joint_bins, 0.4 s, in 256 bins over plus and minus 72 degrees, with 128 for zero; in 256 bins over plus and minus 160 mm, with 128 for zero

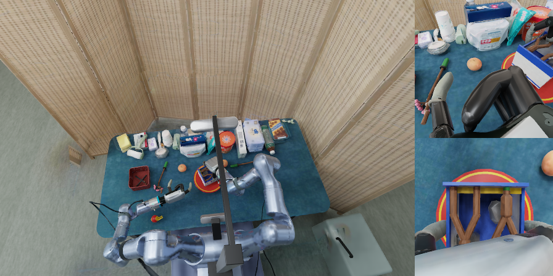R joints 90 -80 10 -108 6 62 -49, 408 -4 133, -12 32 -94, 92 39 1, 94, tips -13 71 139, -18 154 143, -32 80 99, -43 85 79, -59 88 69. L joints -3 -98 -67 -70 -152 74 34, 349 165 169, 85 -18 -50, -21 -98 -1, 99, tips 19 69 140, 28 158 142, 27 81 76, 46 85 70, 60 86 57. Camera -117 35 1324, 54 -3 -84, -8 -100 -2

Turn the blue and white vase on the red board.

128 129 128 128 128 127 128 255 128 127 129 128 129 128 128 128 128 128 128 128 128 128 128 128 128 128 127 128 128 128 255 128 128 128 128 128 128 128 128 128 128 128 128 128 128 128
